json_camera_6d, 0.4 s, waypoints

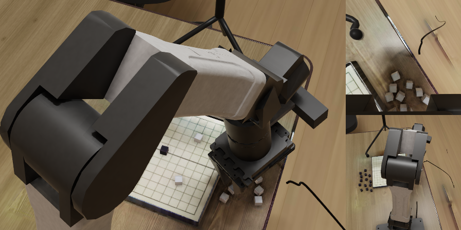R 89 107 772, 20 47 86, 60 64 -49, 24. Camera 697, 0 -60 -80
{"arm": {"position": [0.089, 0.107, 0.772], "rotation": [0.778, -0.609, 0.156, 0.597, 0.638, -0.487], "gripper": 0.024}}

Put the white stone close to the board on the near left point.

{"arm": {"position": [0.089, 0.109, 0.774], "rotation": [0.775, -0.610, 0.161, 0.601, 0.635, -0.485], "gripper": 0.024}}
